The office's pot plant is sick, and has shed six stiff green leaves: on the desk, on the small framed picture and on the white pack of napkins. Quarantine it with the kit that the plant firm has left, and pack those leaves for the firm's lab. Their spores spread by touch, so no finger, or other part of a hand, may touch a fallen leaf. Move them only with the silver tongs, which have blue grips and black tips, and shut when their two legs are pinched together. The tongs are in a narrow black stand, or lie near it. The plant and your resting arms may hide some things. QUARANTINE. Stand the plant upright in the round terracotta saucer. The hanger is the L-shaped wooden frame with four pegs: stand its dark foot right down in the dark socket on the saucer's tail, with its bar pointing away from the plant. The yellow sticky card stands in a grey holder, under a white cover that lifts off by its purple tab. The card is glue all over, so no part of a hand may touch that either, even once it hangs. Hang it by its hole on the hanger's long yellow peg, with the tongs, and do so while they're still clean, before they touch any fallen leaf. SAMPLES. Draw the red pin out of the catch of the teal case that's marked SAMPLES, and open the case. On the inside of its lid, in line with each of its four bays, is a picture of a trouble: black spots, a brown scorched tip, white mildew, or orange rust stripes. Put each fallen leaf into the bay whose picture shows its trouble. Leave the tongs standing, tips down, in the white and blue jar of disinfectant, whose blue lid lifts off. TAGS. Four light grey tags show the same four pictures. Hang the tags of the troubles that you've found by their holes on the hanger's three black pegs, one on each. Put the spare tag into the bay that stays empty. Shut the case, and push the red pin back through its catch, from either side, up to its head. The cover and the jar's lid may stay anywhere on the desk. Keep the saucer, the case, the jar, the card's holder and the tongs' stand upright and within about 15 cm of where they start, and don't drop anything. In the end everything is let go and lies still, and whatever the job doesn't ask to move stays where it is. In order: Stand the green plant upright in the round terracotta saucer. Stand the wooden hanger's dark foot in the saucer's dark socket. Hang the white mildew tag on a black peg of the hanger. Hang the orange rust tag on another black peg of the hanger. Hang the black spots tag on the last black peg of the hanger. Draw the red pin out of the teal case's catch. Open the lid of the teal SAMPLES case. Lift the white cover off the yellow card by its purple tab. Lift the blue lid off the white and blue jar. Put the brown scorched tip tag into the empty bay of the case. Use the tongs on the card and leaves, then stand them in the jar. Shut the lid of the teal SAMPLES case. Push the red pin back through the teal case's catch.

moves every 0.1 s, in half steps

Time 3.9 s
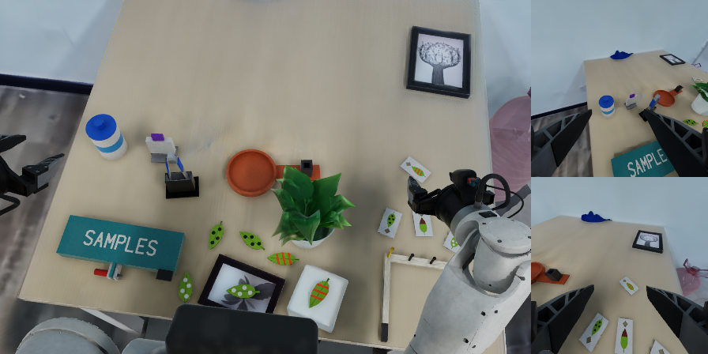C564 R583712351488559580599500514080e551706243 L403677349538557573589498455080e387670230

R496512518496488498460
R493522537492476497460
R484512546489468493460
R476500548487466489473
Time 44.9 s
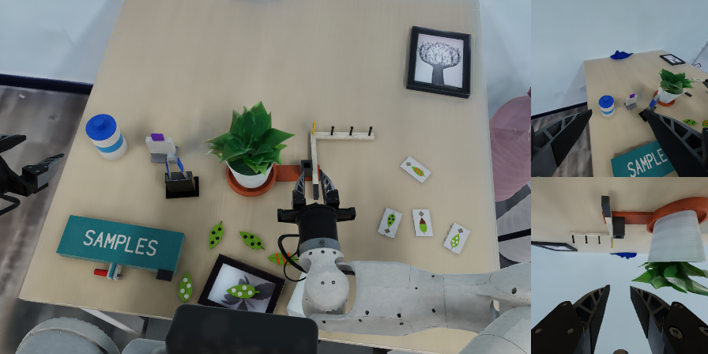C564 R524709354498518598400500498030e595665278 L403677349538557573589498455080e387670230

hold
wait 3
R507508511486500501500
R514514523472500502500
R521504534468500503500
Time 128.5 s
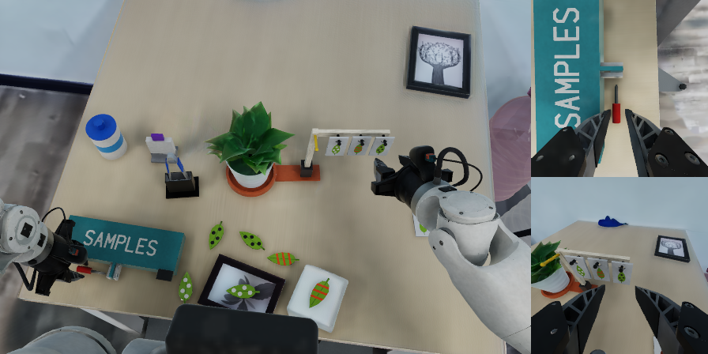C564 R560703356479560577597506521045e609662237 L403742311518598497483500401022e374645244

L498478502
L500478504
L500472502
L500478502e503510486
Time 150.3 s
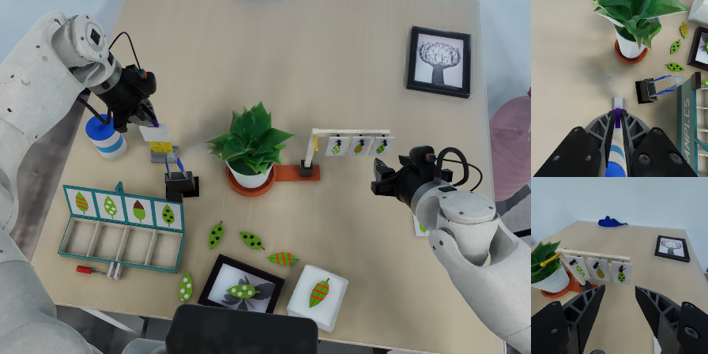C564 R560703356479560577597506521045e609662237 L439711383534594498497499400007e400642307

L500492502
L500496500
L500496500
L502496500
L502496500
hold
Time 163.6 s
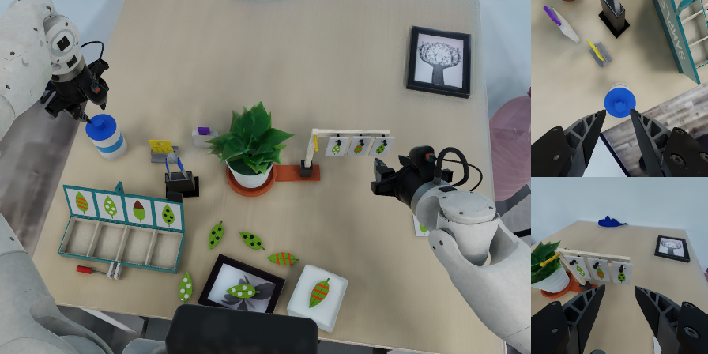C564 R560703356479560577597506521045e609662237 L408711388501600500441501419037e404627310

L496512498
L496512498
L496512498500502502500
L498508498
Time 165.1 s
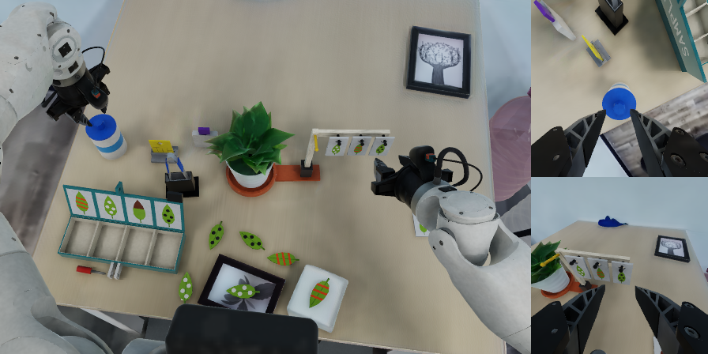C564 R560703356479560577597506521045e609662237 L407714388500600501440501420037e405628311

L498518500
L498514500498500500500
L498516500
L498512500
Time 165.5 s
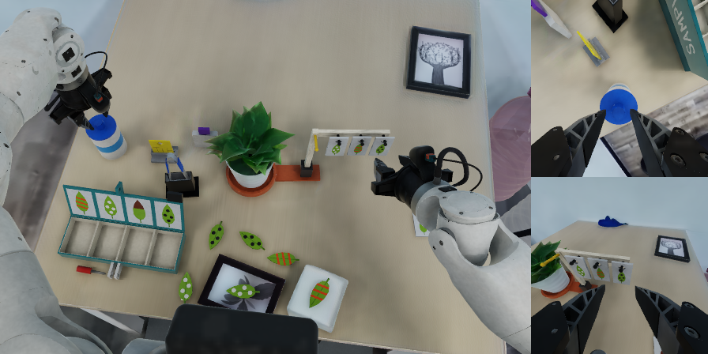C564 R560703356479560577597506521045e609662237 L407718388500600500440500420037e406630312

L498512500
L500514500
L500512498
L498510500
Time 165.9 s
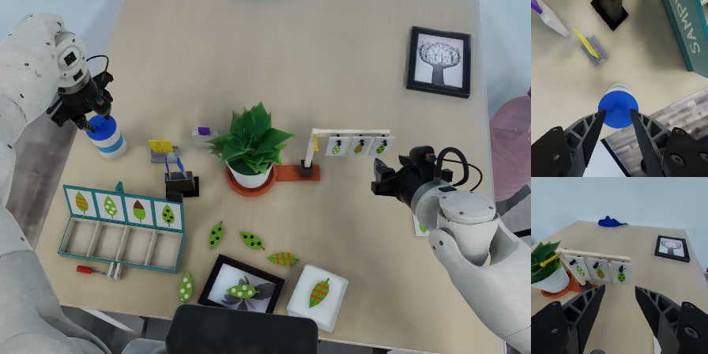C564 R560703356479560577597506521045e609662237 L407720388500600500440500420037e406631312

L498512500
L498510500
L498508500
L500504500
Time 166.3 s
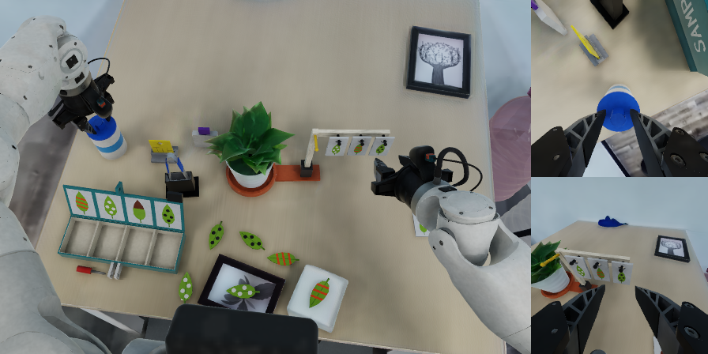C564 R560703356479560577597506521045e609662237 L407722388500600500440500420037e407632312

L498502500
L498500500500500500462
L498500500500500500462
L500500500500498500477
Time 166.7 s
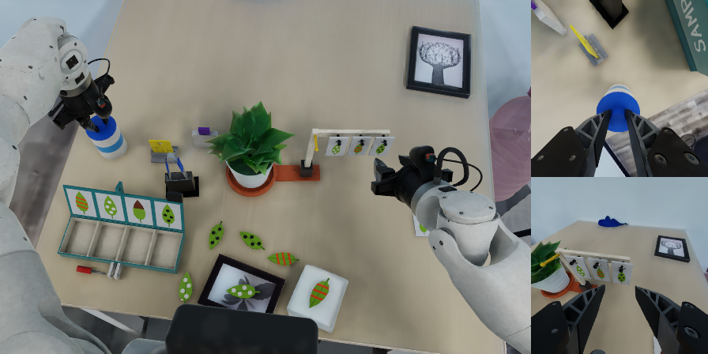C564 R560703356479560577597506521045e609662237 L407722388500600500440500420022e407632312

L500500500500498500479
L500500500500500500479
L500500500500500500479
L500490500
L500478500
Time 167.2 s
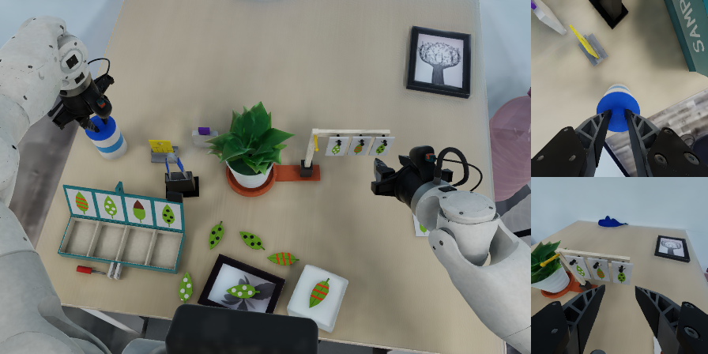C564 R560703356479560577597506521045e609662237 L407721388500600499440499420022e407632312

L500470502
L500468504
L502480504
L502490502
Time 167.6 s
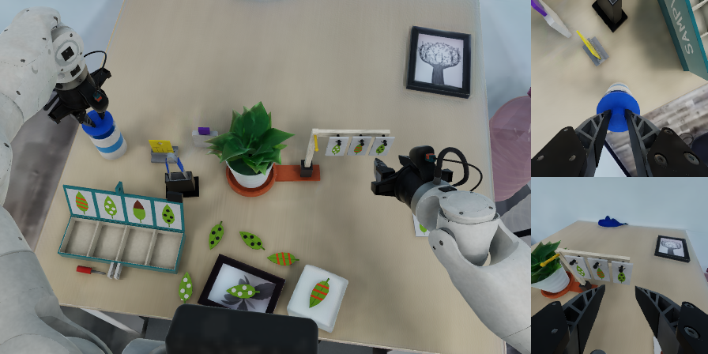C564 R560703356479560577597506521045e609662237 L407717388500600499440499420022e406630312

hold
hold
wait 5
L497502490
L492504479
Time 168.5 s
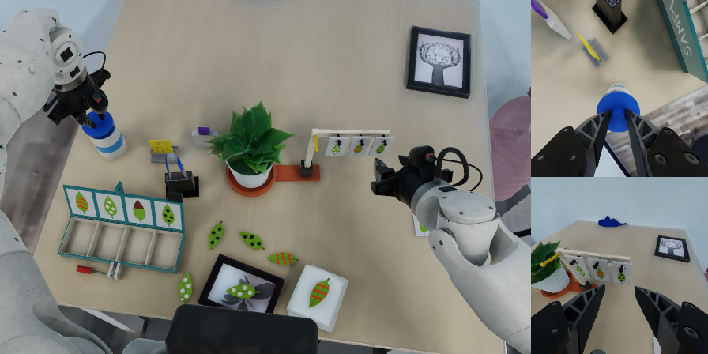C564 R560703356479560577597506521045e609662237 L406717387500600500440500420022e404629310

L486504473
L488504477
L488502477500502500490
L486500475
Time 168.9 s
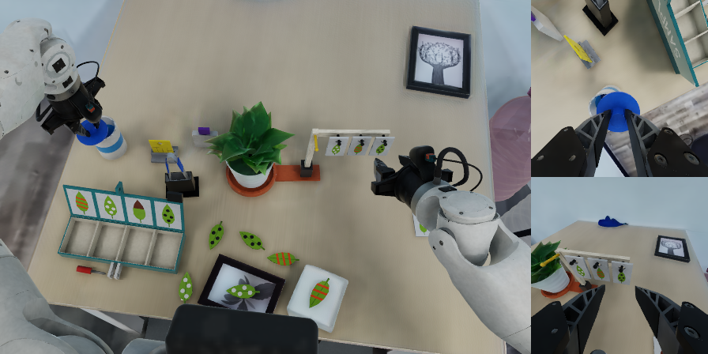C564 R560703356479560577597506521045e609662237 L404717381501600500440500420022e399627306

L484500475
L486500475502502500490
L488500481
L486502481
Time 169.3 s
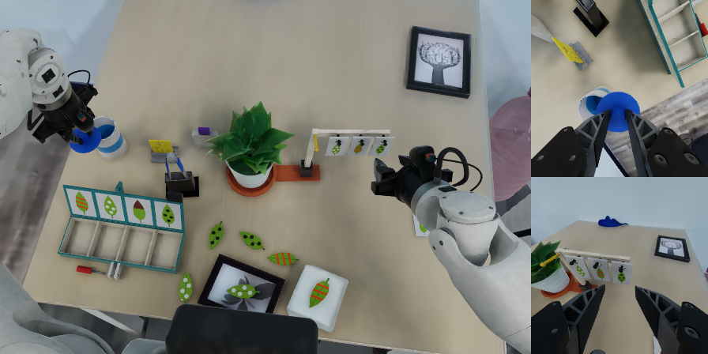C564 R560703356479560577597506521045e609662237 L401717377501600500439501421022e394626301

L484504479
L482504475
L484504477
L489504485
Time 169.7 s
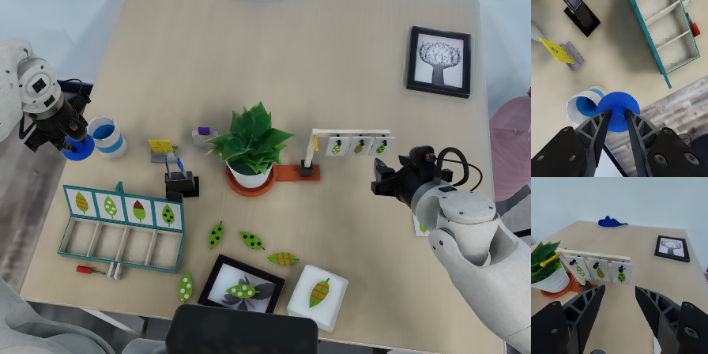C564 R560703356479560577597506521045e609662237 L398718373501600500439501421022e390626298

L491512489
L491518487
L489524483
L491522485
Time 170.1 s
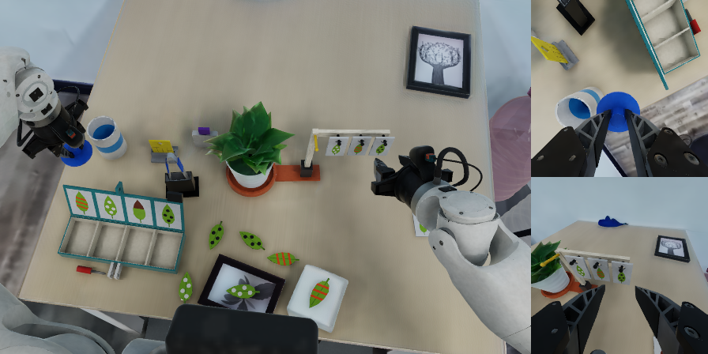C564 R560703356479560577597506521045e609662237 L397721370501600501439501421022e389627296

L495524490
L497530492
L497534492
L497532492e500522504
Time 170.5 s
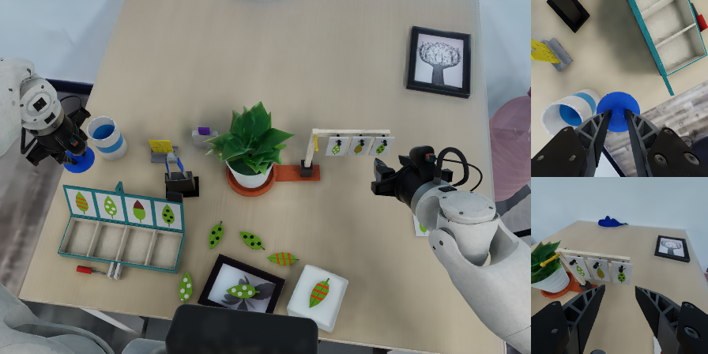C564 R560703356479560577597506521045e609662237 L397726369501600501439501421022e389629296

L496524494e500518502
L500524496
L500526500498498502490
L500528498
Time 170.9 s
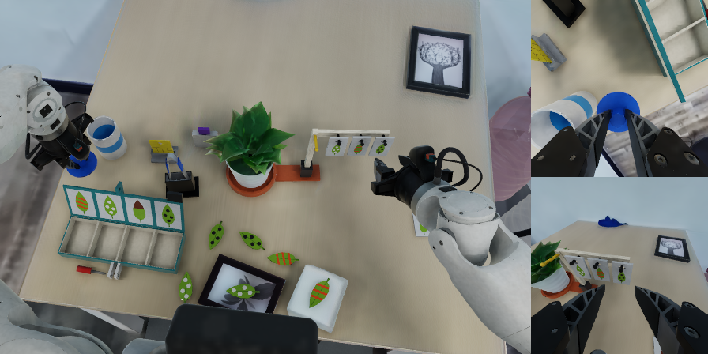C564 R560703356479560577597506521045e609662237 L397730369500600500440500420022e389631297

L502526496
L500524496
L500520498
L498518498
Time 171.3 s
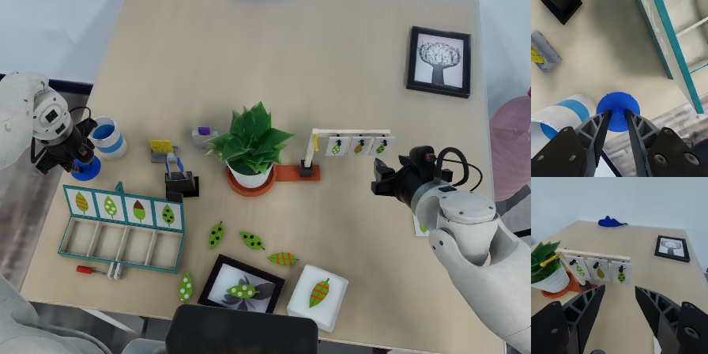C564 R560703356479560577597506521045e609662237 L397734369501600500440500420022e390633298

L498518498
L498518498
L498516498
L498514498
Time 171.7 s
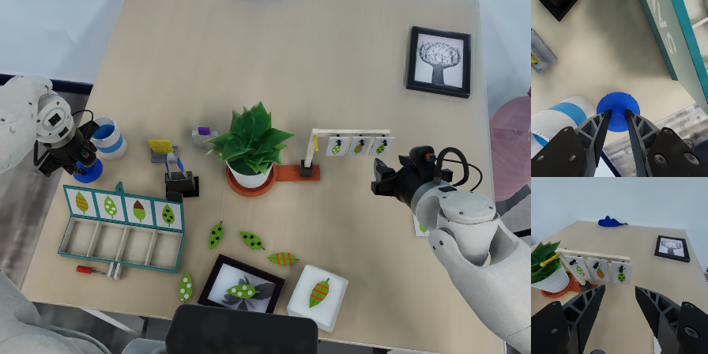C564 R560703356479560577597506521045e609662237 L398737369501600500440500420022e391634299

L498512498
L496512498
L496512500
L498512498
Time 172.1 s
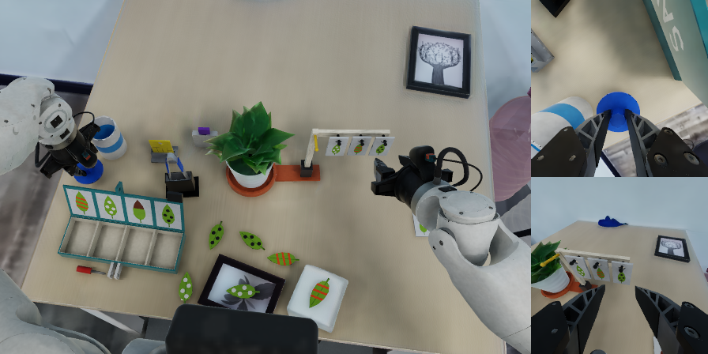C564 R560703356479560577597506521045e609662237 L398739369500600500440500420022e391634300

L498512498
L498512498
L498512498
L498512498e500514500
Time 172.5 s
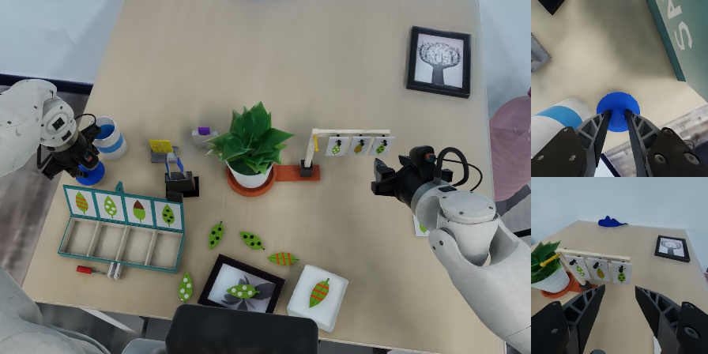C564 R560703356479560577597506521045e609662237 L398740369500600500440500420022e392635300

L496512498e500514500
L498512498
L498512498
L500508500
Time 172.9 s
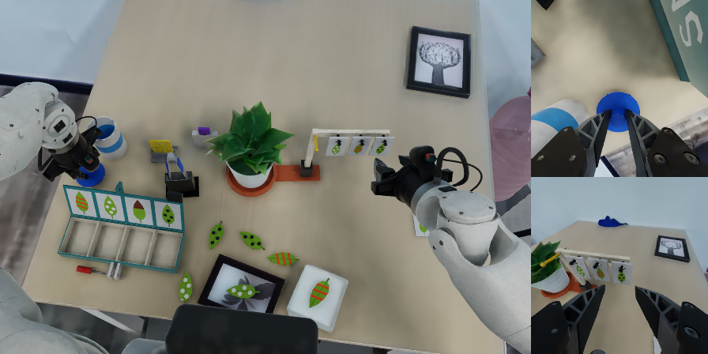C564 R560703356479560577597506521045e609662237 L397742368500600500440500420022e392637300

L500504500
hold
hold
L500502500500500500517
L500502500500500500517
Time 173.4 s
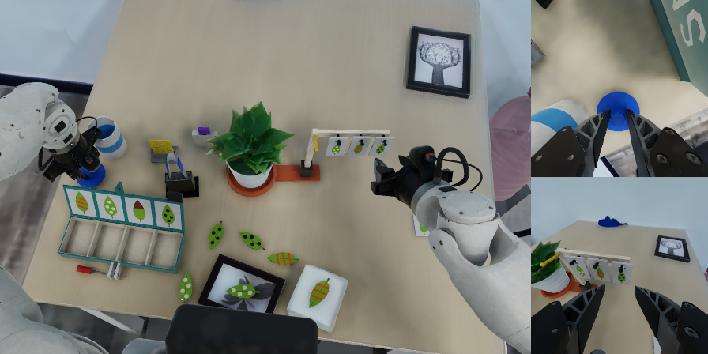C564 R560703356479560577597506521045e609662237 L397742368500600500440500420029e392637300

L500502500500500500513
hold
hold
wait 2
L500488500
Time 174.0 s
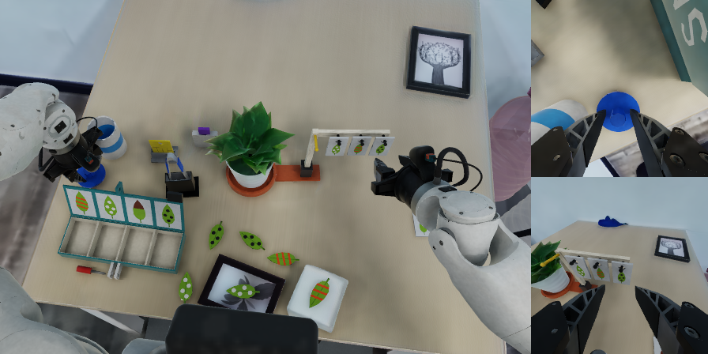C564 R560703356479560577597506521045e609662237 L397742368500600500440500420037e392637300

L500476500
L500468502
L500468502
L500468502
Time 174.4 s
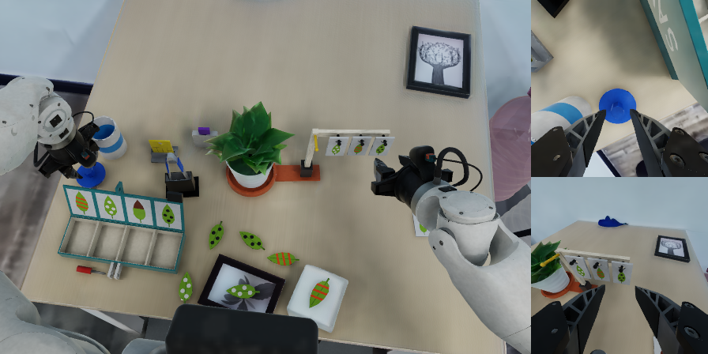C564 R560703356479560577597506521045e609662237 L397737368500600499440499420037e391635299

L502470502
L502482502
L502492500
hold
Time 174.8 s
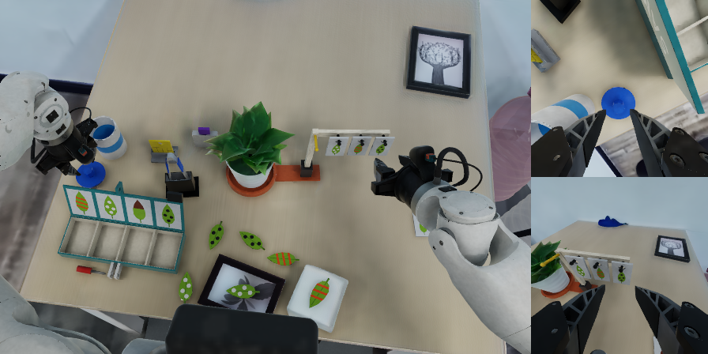C564 R560703356479560577597506521045e609662237 L397734368500600500440500420037e390634298

hold
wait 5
R513516493486502497500
R527532484474504496500
R535534487472504496500
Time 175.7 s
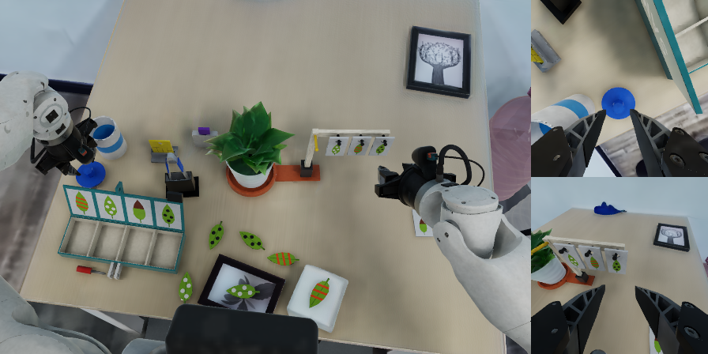C564 R563707354481568571598507520045e609662239 L397734368500600500440500420037e390634298

R537540485468504497500
R539538485468506497500
R537534487467508495500e501494538
R535536487467508495505e504482544
